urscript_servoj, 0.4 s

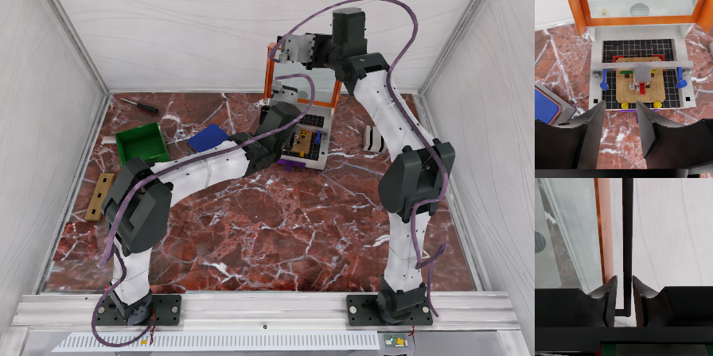R joints 16 121 123 -26 -4 -78, 606 -151 313, 85 32 -41, 45 -8 89, 20. L joints -48 114 89 -7 -31 -15, 431 -38 175, 87 -18 -46, -22 -97 -4, 39. Camera -120 2 857, 51 -1 -86, 0 -100 1
servoj([0.2796, 2.1180, 2.1532, -0.4585, -0.0685, -1.3650]) # right
rq_move(197) # right
servoj([-0.8314, 1.9857, 1.5512, -0.1253, -0.5421, -0.2656]) # left
rq_move(144) # left

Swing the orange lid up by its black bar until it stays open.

servoj([0.2748, 1.9932, 2.0301, -0.4646, -0.0824, -1.3666]) # right
rq_move(196) # right
servoj([-0.8994, 2.1158, 1.5131, 0.1426, -0.6251, -0.2854]) # left
rq_move(147) # left
